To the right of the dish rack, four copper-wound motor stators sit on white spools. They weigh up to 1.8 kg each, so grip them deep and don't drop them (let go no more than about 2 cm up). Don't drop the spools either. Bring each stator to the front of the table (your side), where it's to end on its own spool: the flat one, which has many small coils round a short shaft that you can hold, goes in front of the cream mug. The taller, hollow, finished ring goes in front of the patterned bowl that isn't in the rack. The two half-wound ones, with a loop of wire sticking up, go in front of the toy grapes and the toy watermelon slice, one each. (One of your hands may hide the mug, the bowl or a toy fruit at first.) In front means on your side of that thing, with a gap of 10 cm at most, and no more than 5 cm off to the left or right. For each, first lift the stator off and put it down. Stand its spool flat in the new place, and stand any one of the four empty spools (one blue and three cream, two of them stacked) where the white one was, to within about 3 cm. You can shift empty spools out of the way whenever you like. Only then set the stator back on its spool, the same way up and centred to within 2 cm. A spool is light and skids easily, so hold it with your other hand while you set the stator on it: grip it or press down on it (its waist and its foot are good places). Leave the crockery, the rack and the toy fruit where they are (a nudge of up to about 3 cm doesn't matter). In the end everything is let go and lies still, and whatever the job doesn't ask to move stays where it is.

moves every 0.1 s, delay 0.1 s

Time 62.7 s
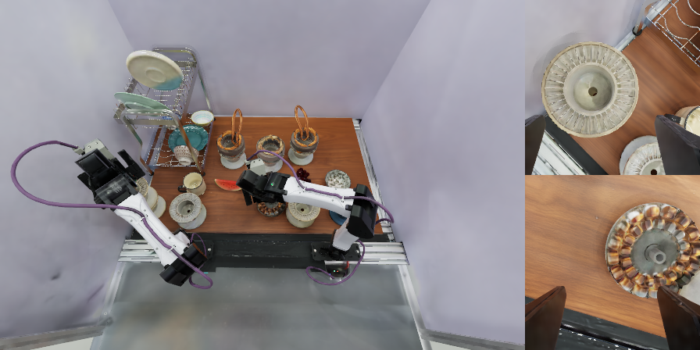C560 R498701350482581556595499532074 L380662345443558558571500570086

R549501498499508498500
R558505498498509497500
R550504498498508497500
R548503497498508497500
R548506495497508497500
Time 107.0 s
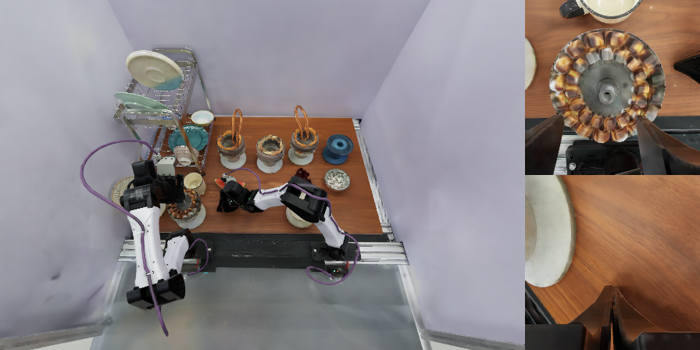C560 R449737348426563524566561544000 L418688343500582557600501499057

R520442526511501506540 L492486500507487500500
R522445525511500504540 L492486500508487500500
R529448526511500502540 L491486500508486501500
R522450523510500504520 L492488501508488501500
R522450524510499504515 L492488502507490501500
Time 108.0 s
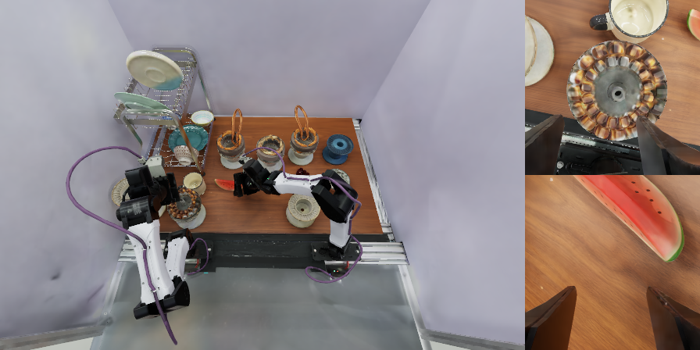C560 R475723365439572533576542549057 L415680340484573566597500523057

R528453523509497502500 L497495506504498501500
R521453521509497504500 L497495506504498501500
R521450524510497504500 L497495506504498501500
R519447524511496504500 L497495506504499501500
R522443528511496503500 L498496504503499501500
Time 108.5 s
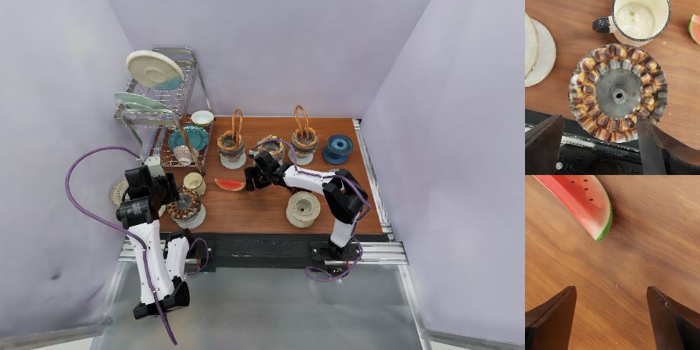C560 R489721370447578532580533550057 L414679341483572567597500525057

R515443527512497505500 L499498503
R517443528512497505500
R519446526511496504500
R524445529511496503500
R518447527511496504500 L500502499
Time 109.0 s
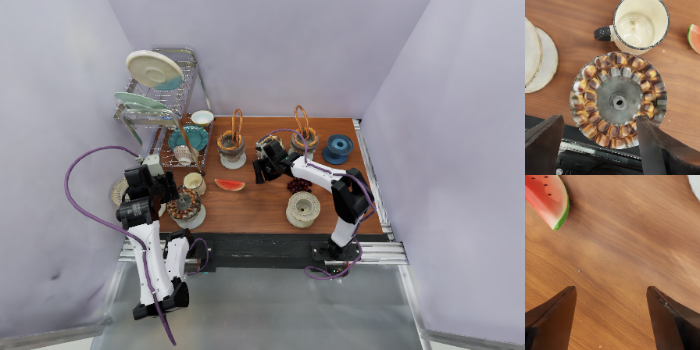C560 R500716377453582532581526553057 L414678342482570569597500526057

R520447527512496504500 L500502499
R520449526511495503500 L500502499
R524448529511495502500 L500502499
R519450528512496503500
R520455530511496502500 L500502499
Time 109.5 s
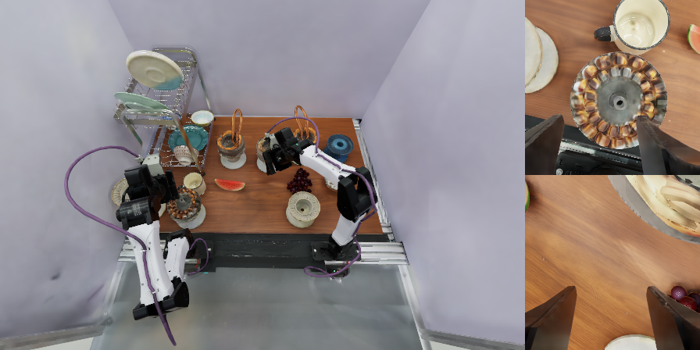C560 R513708385457584532581520555057 L414678342482570569597500526057

R521461528509495500500
R524462533509494499500
R519467530508495500500 L500502499
R521472531507495499500
R520474532507495499500
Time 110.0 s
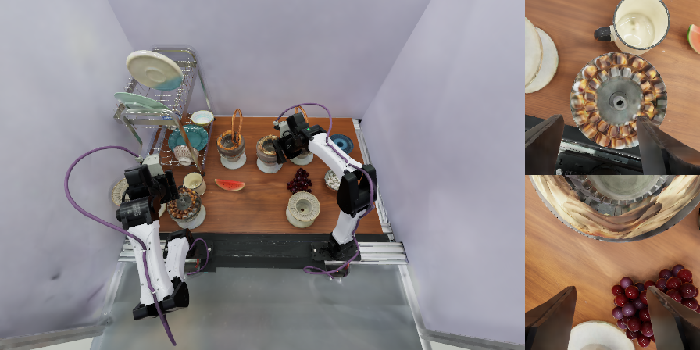C560 R524701395462587533580513558057 L414678342482570569597500526057

R523472538507495498500
R518473533508496500500 L500502499
R518474533508495499500
R516476531507495499500
R515476534508495499500
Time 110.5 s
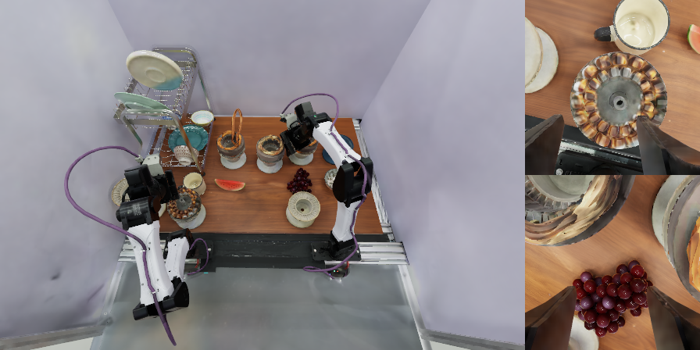C560 R534700405468590531579507561057 L414678342482570569597500526057

R513478531508496500500
R512479524507497501500
R508478521508497501500
R509479524509498501500
R510479527510500501500
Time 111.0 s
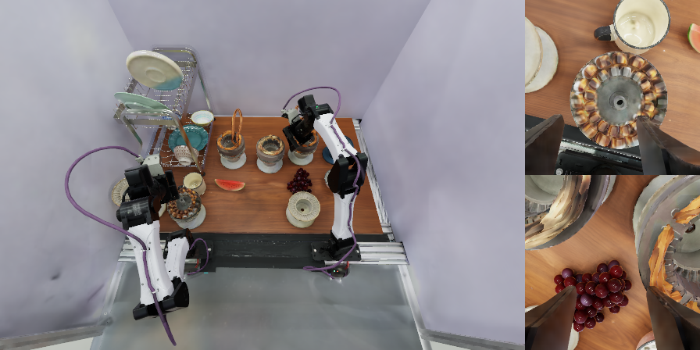C560 R537699410468591525575508566057 L414679342482570569597500526057

R511480529512501501500
R512480531513501500500
R514481534514501499500
R516481536515502499500
R516482536515502499500
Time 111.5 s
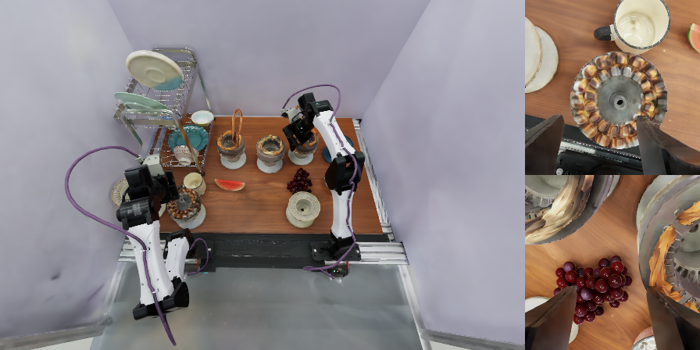C560 R537699410468592520573511568057 L414679342482570569597500526057

R515482535516503499500
R515482535516503499500
R515483535517504499500
R515483535517504499500
R515483535517504499500
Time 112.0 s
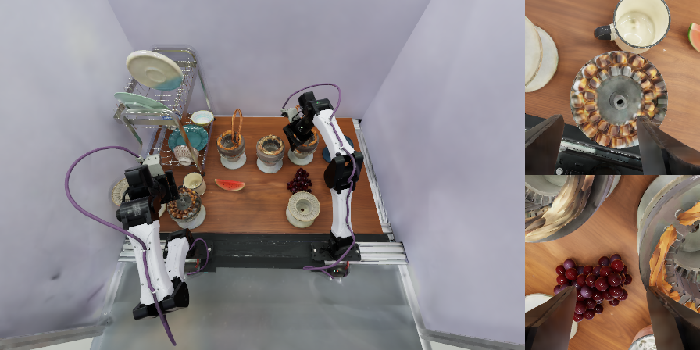C560 R537698410467593518572512568057 L414679342482571568597500526057

R514483535517504499500
R511484533517503499500
R506484530516503499500
R497485521512501502500
R484488505506498504500
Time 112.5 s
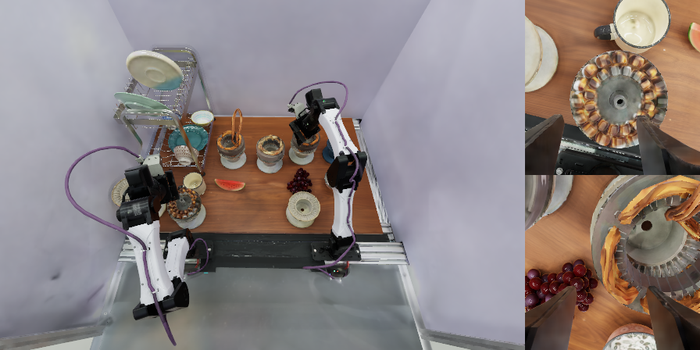C560 R547697419475591531577499564057 L414679342482571568597500526057

R479490496502496506500
R480491492500496505500
R484492491499497505500
R490493492498498504500
R497493493499500503500
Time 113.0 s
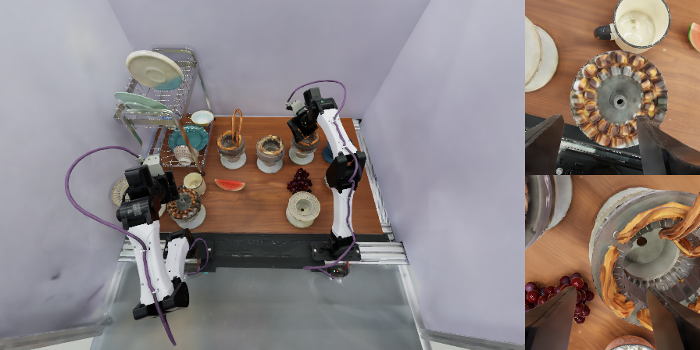C560 R543696421472589534575498566057 L414679342482571568597500526057

R501494495
R502496495
R503500496
R503506497497501499500
R503509498497501499500
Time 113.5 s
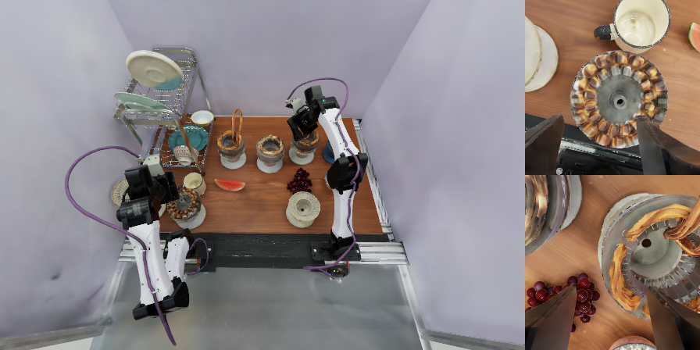C560 R541692420469588536574499567057 L414679342482571568597500526057

R503508499497501499500
R502508501
R502507501
R502507502
R501506502
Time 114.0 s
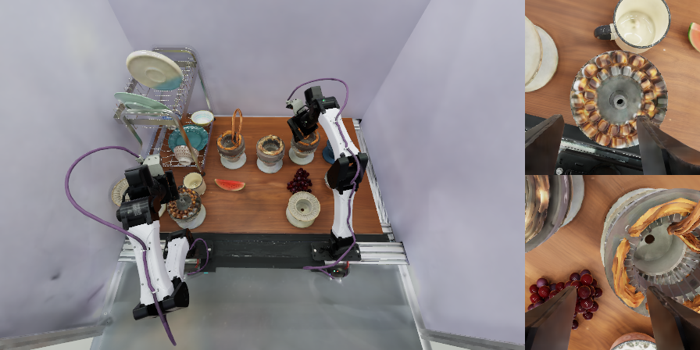C560 R542693419469589535575500566057 L414679342482571568597500526057

R501506502
R500506502
R500505502
R500504502
R500501502
R501498501
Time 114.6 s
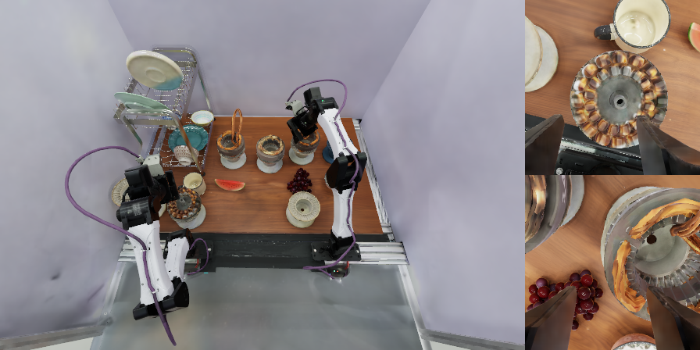C560 R542695419470589533575501566057 L414679342482571568597500526057

R501496501
R500496501
R504503507
R509509512501500499500
R507524512499500498500
R506535512498500497500
R503533508498499497500
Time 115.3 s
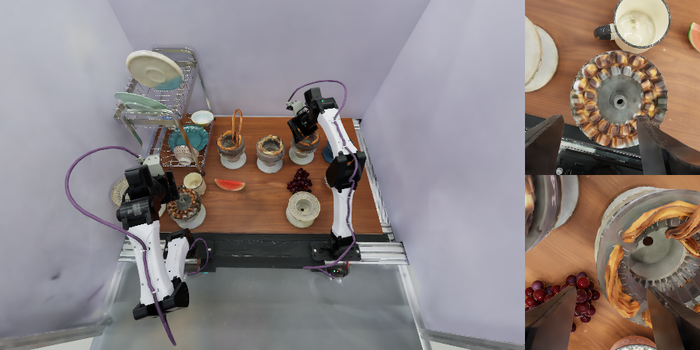C560 R543698421470590533576501566057 L414679342482571568597500526057

R501533506498498497500
R500530505499498497500
R500528505499498497500
R500527504499498497500
R500524504499498497500
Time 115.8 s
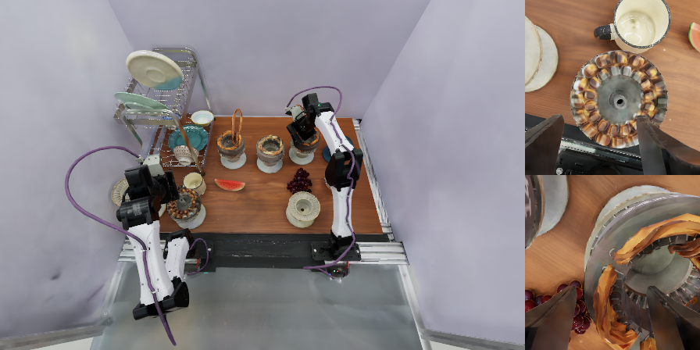C560 R543706422472591530576502565057 L414679342482571568597500526057

R499522502499498497500
R499521500499498497500
R497520499499498497500
R496520498498498498500
R495518498499498498500
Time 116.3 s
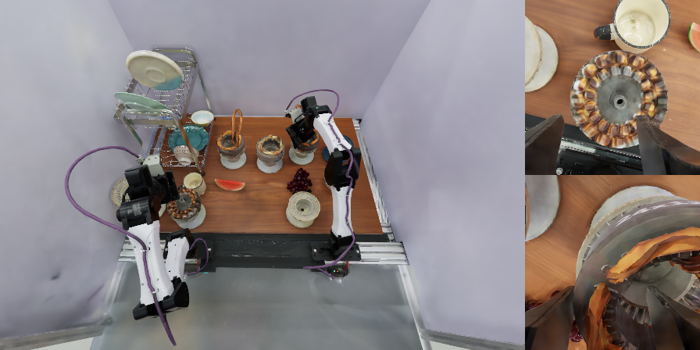C560 R544711423474592529576501565057 L414679342482571568597500526057

R494516497499498498500
R495514497499498498500
R495510497499497499500
R495509498
R496509498
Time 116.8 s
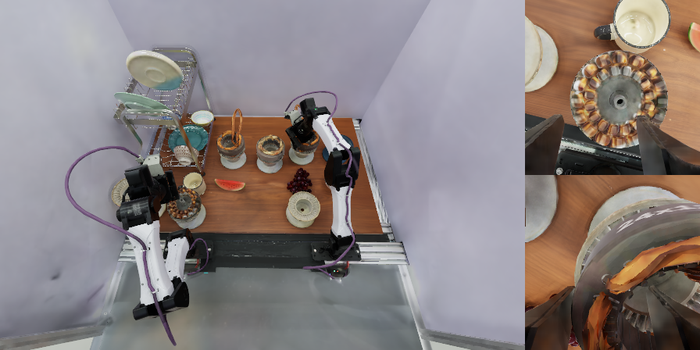C560 R544713423475592529576500565057 L414679342482571568597500526057

R496508497
R497506498
R498504499
hold
hold
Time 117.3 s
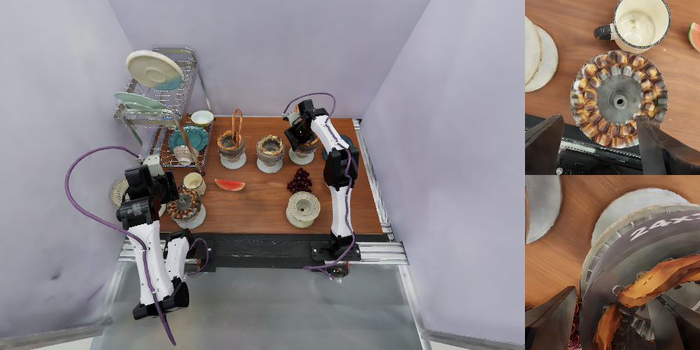C560 R543715423475593528575501566057 L414679342482571568597500526057

hold
hold
R501500499500501500460
R501500499500501500460
R501500500500501499460
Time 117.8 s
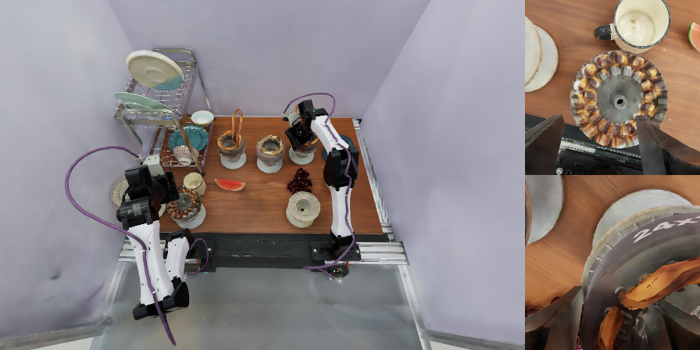C560 R542715422473592527574502567041 L414679342482571568597500526057

R505501502501501498466
R505501502501501498466
R504501502501501498466
R504493506504501498490
R504485511507501498490
R504485511507501499490
R504485511507501499490
R504485510507501498490
R504485510507501498490
R504485511507501499490
R504486510507501499490
R504486510507501499490
R503486510507500499490
R502486509506500499490
R502487509506500499490
R502483510507500499490
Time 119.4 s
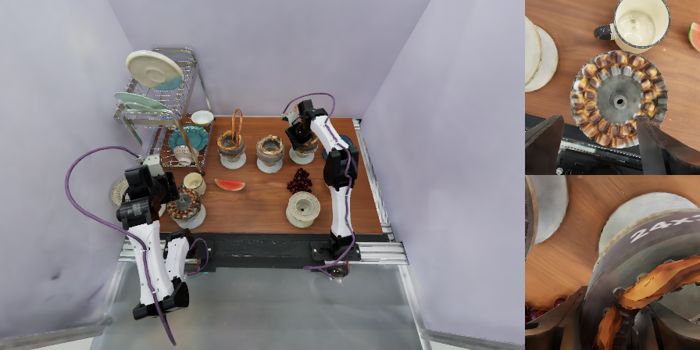C560 R541715422473592528574502567036 L414679342482571568597500526057

R501480511508500500490
R501480511508500500490
R500480511508500500490
R499480510508499500490
R498480510508499501490
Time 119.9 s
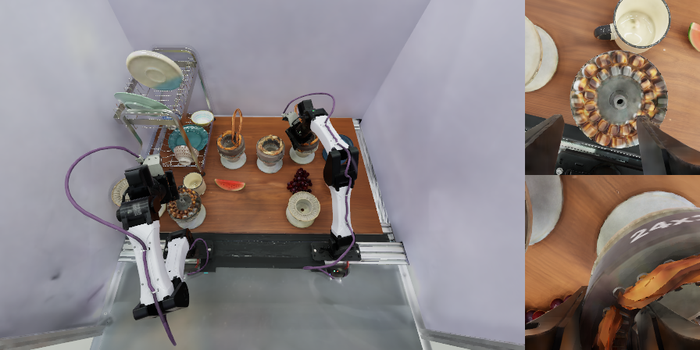C560 R542715423474592529575500566036 L414679342482571568597500526057

R499472508506499501490
R499465506505499501490
R497454499504498502490
R494444494504497503490
R489435481505496505490
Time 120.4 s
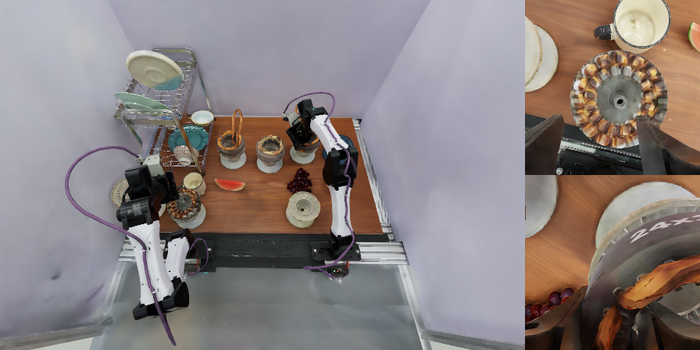C560 R544714422478594526575500566036 L414679342482571568597500526057

R485431470506497505490
R481435460506497506490
R481436464507497506490
R481436473508497508490
R479435474510498508490
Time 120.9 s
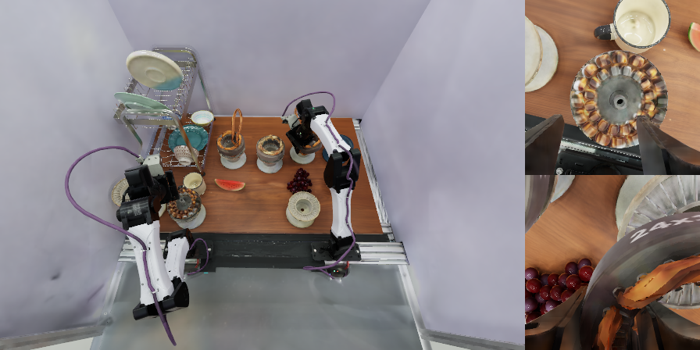C560 R543709413480596520574501567036 L414679342482571568597500526057

R479440469510499508490
R482446470508500508490
R478447462507500508490
R474449460507500508490
R472453455507500508490
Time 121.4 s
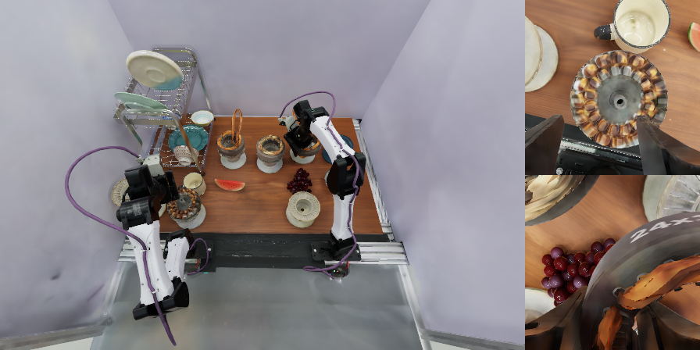C560 R539703403480596520573501568036 L414679342482571568597500526057

R476456463507501508490
R474460464507501508490
R473464465508501508490
R473469462508501507490
R469473458507500507490
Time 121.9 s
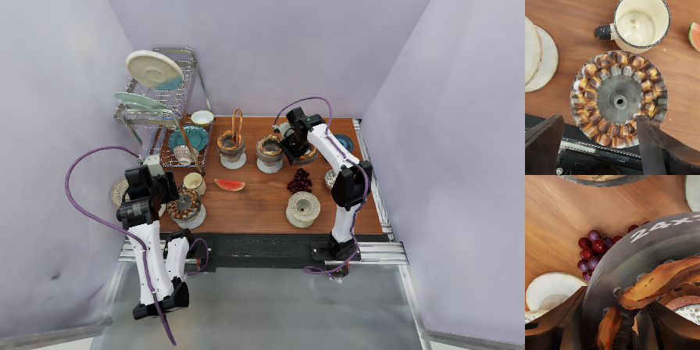C560 R533700389479596521572501570036 L414679342482571568597500526057

R465475458507499508490
R463477461507499509490
R462482466507500509490
R462486470507500508490
R463489472507500508490
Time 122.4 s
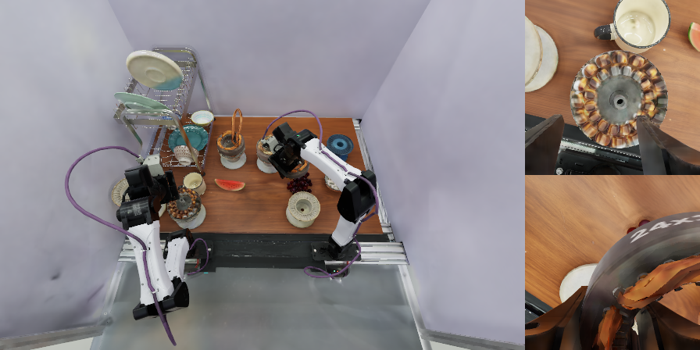C560 R522701373478595520568501573036 L414679342482571568597500526057

R462494475506500508490
R462497477506499508490
R462499479506499508490
R462503483506500508490
R463507486506500508490
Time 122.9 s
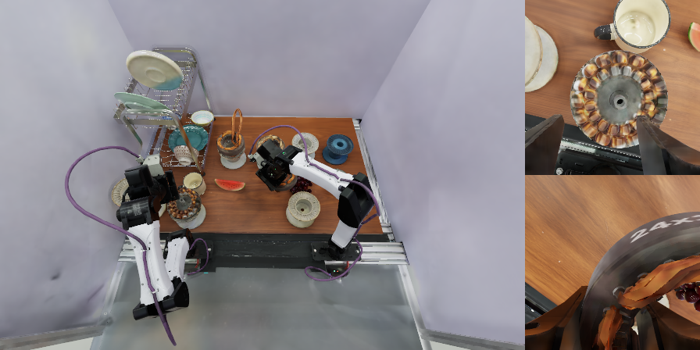C560 R510708362476595520564500577036 L414679342482571568597500526057

R464511489505500508490
R467518493505501507490
R469525496504502506490
R470531498503502504490
R474537500502503503490
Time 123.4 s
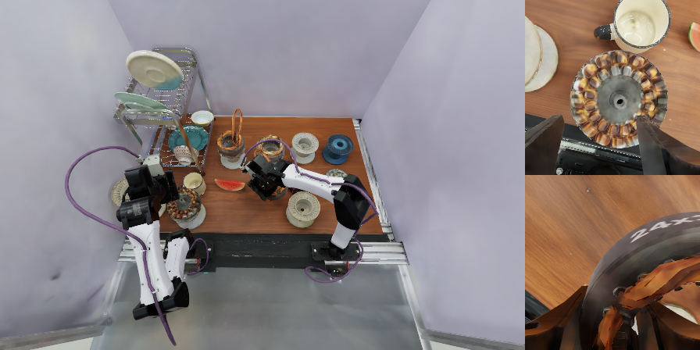C560 R501718356472593522562500578036 L414679342482571568597500526057

R477539502501503503490
R480530503501503503490
R483527504502504503490
R484525505502504503490
R486520504502503504490
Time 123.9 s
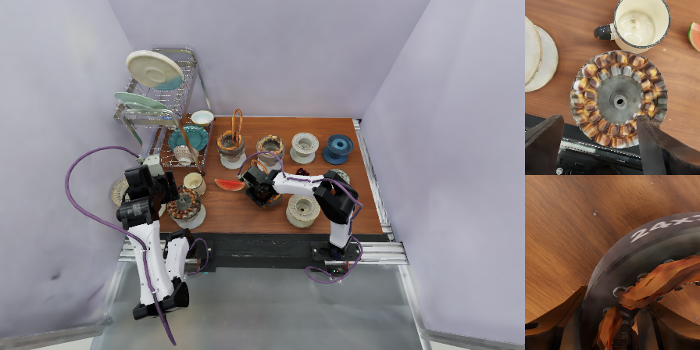C560 R498734355474594522564500577036 L414679342482571568597500526057

R488517502502502503490
R490509501
R490501501
R492501499
R493501498
